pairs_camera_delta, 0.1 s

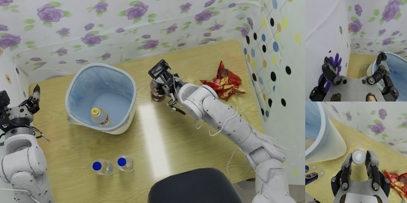R 24 -89 1085, -54 -38 75, 72 -67 18, 41. L -419 -28 856, -32 -80 51, 94 -33 8, 120. Camera 1279, 0 -26 -97

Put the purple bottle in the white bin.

R: position x=+0 y=-1 z=-2 rotation rx=+0.1 ry=-0.2 rz=+0.1 grip=-18 | L: position x=+0 y=+0 z=+0
